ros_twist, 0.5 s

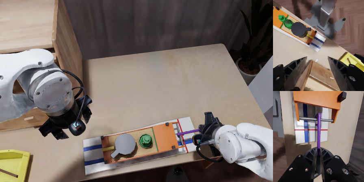R 347 -298 95, 48 5 -87, 87 7 49, 8. L 349 137 252, 0 0 -100, -57 82 0, 59. Camera 88 -12 817, 54 -8 -84, -14 -99 0

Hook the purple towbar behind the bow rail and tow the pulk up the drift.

right_twist: {linear: {x: -0.010, y: -0.054, z: 0.005}, angular: {x: 0.00, y: 0.00, z: 0.00}}
right_gripper: {position: 0.000}
left_twist: {linear: {x: 0.000, y: 0.000, z: 0.000}, angular: {x: 0.00, y: 0.00, z: 0.00}}
left_gripper: {position: 0.060}
